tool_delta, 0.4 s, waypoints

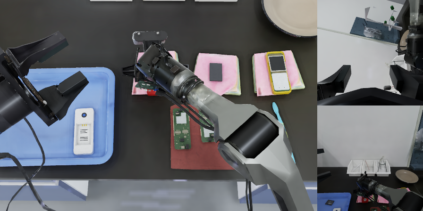R -16 817 425, -1 93 37, -100 1 -4, 48. L -135 434 243, 76 1 65, 14 97 -18, 71. Camera 854, -1 93 38, 100 1 0

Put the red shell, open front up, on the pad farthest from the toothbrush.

R500500501499499500513 L500500500500500500502
